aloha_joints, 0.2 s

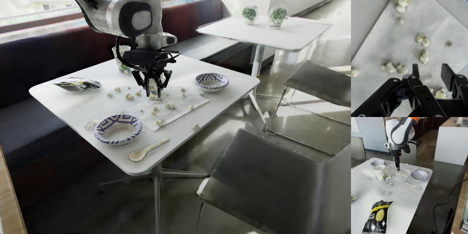R joints -4 31 12 -114 -10 144 -26, 602 79 71, 0 0 -100, -64 77 0, 37. Camera 218 -531 473, 51 64 -58, 78 -63 -2
[-0.073, 0.542, 0.206, -1.995, -0.177, 2.509, -0.454, 0.42]

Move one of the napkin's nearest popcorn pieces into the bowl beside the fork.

[-0.066, 0.576, 0.199, -1.971, -0.184, 2.521, -0.450, 0.41]
